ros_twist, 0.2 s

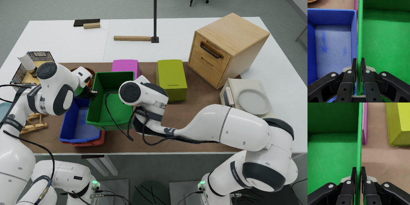R 361 78 335, 57 9 -82, 4 -100 -8, 10. L 351 290 329, 34 -10 -93, 3 -99 12, 10. Camera -192 -17 1078, 56 -1 -83, -2 -100 0

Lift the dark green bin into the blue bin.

right_twist: {linear: {x: -0.020, y: 0.212, z: 0.028}, angular: {x: 0.00, y: 0.01, z: 0.03}}
right_gripper: {position: 0.000}
left_twist: {linear: {x: -0.029, y: 0.210, z: 0.031}, angular: {x: 0.00, y: 0.01, z: 0.01}}
left_gripper: {position: 0.000}
